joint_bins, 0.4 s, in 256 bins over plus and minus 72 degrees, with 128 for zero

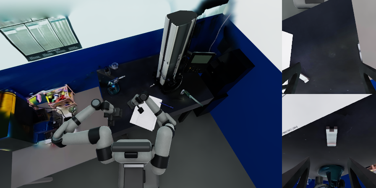R joints -22 15 -32 -114 -102 -89 -51, 434 37 78, 33 27 -91, -67 74 -3, 55. L joints -21 81 -21 -142 -21 -48 -84, 297 171 135, -2 -2 -100, 2 100 -2, 89. Camera -97 -49 1268, 46 0 -89, -1 -100 -1

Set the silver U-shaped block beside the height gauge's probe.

116 135 112 139 115 149 150 156 128 128 128 128 128 128 128 253
